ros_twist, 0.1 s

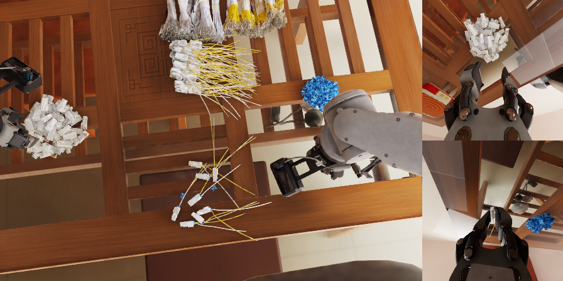R 402 -213 42, 0 0 -100, 97 25 0, 10. L 504 365 133, 16 -14 -98, -65 -76 0, 40. Camera 193 41 979, 29 -3 -96, -12 -99 0

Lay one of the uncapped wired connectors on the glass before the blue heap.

right_twist: {linear: {x: 0.004, y: -0.009, z: -0.036}, angular: {x: 0.00, y: 0.00, z: 0.00}}
right_gripper: {position: 0.000}
left_twist: {linear: {x: 0.000, y: 0.000, z: 0.000}, angular: {x: 0.00, y: 0.00, z: 0.00}}
left_gripper: {position: 0.040}
